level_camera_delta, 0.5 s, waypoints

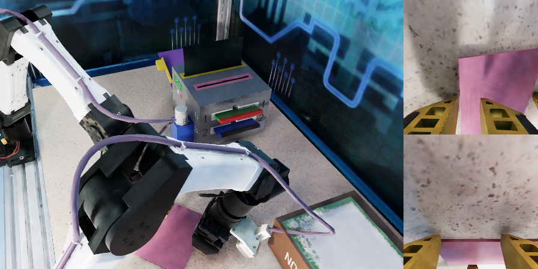R 33 645 400, -34 93 15, -40 0 -92, 55. L -71 642 443, 38 91 -17, 84 -42 -35, 18. Camera 658, 2 67 74, 100 -3 0

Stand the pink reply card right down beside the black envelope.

R497508502500499499499 L507501498501500501499
